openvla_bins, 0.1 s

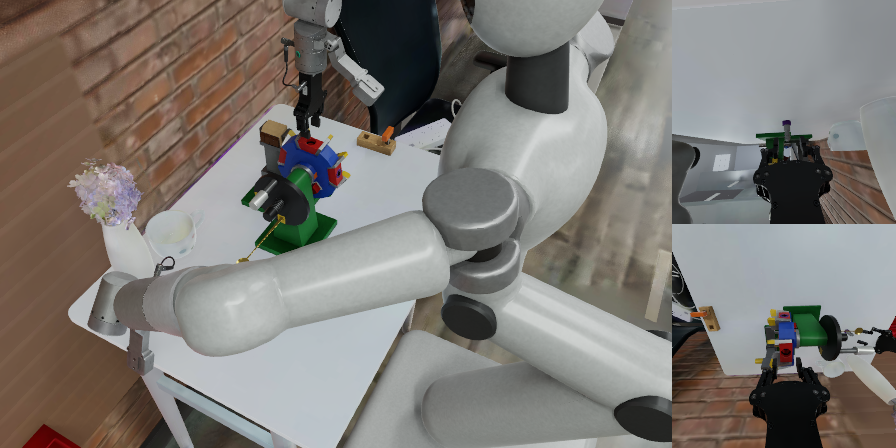R -50 -196 1165, -3 66 75, -46 66 -60, 34. L -252 129 1144, 35 3 94, -88 -35 34, 39. Camera 983, 0 -68 -73

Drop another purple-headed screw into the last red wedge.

128 128 128 128 128 128 122 131 128 134 128 128 128 140
